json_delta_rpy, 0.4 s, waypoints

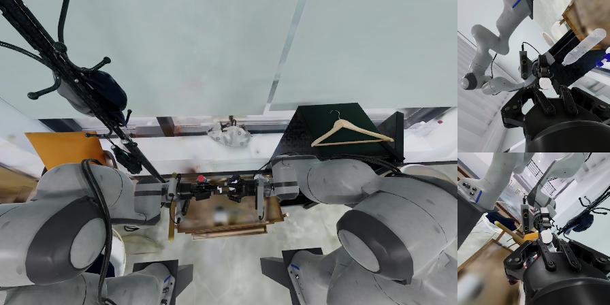R 337 36 1009, 0 100 -1, 71 0 70, 30. L 338 54 1010, 0 -100 0, 71 0 -71, 46. Camera 98 48 1737, 51 -7 -86, -7 -100 4

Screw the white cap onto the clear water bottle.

{"right": {"position": {"x": 1.3, "y": -2.3, "z": 1.1}, "rotation": {"roll": 0.0, "pitch": -0.2, "yaw": 0.1}, "grip": 0.00}, "left": {"position": {"x": 1.0, "y": 3.7, "z": 0.5}, "grip": 0.54}}
